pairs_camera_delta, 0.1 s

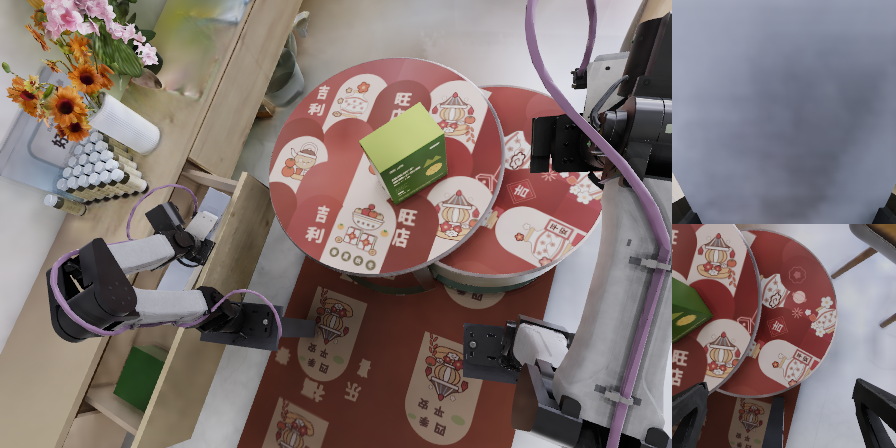R 330 -109 501, 30 -20 93, 95 1 -30, 90. L -391 62 1027, -23 10 97, 88 44 16, 56. Camera 839, -30 -28 -91

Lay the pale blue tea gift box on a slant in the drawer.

R: position x=+0 y=+0 z=+0 | L: position x=-31 y=-21 z=-12 rotation rx=+4.7 ry=-8.9 rz=-2.2 grip=-41
